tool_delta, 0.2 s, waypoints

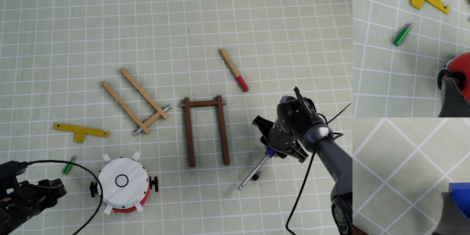R 238 1029 331, 0 100 -1, 74 -1 -67, 19. L -260 911 210, 28 80 53, 90 -41 15, 24. Camera 1074, 0 93 37, 100 0 0

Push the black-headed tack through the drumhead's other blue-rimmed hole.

R501500498500500501481 L500500500500500500501
